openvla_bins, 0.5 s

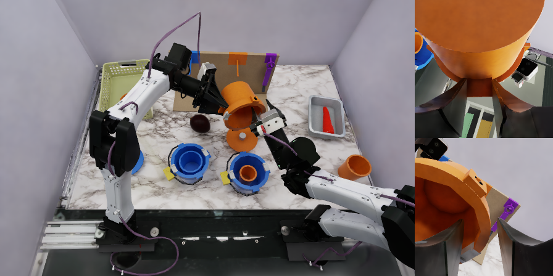R 162 -94 714, -38 -90 21, 85 -43 -30, 44. L 44 -94 712, 93 34 14, 32 -57 -76, 32. Camera 852, 0 -49 -87

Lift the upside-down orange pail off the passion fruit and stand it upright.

128 128 128 129 128 128 125 128 128 128 128 128 128 0
